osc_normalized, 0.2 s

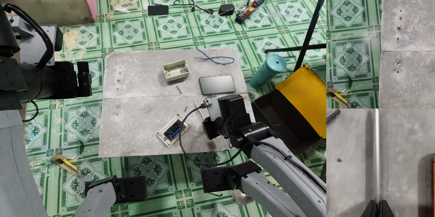R 209 -145 23, 38 16 -91, 33 -94 -3, 6. L 277 249 297, 46 0 -89, -2 -100 -1, 98. Camera 79 64 668, 29 -7 -95, -10 -99 4

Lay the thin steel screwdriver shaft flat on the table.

[-0.006, -0.001, -0.004, 0.000, 0.000, 0.000, 1.00, 0.000, 0.000, 0.000, 0.000, 0.000, 0.000, -1.00]
